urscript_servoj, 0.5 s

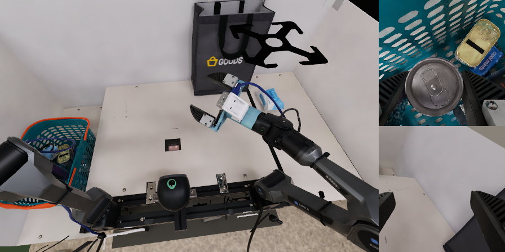R joints 22 48 -31 -71 -23 35, 259 -82 296, 71 70 -7, 62 -57 54, 92. L joints 54 93 -42 -3 17 2, 201 568 2, 25 36 -90, 82 -58 -1, 56. Camera -122 2 703, 54 -6 -84, -12 -99 0
servoj([0.3838, 0.8308, -0.5376, -1.2412, -0.4044, 0.6078]) # right
rq_move(3) # right
servoj([0.9466, 1.6287, -0.7276, -0.0479, 0.2975, 0.0338]) # left
rq_move(103) # left

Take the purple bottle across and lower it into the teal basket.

servoj([0.3706, 0.8399, -0.5183, -1.2669, -0.4029, 0.6228]) # right
rq_move(0) # right
servoj([0.9402, 1.6755, -0.6929, -0.0760, 0.2290, 0.0626]) # left
rq_move(215) # left
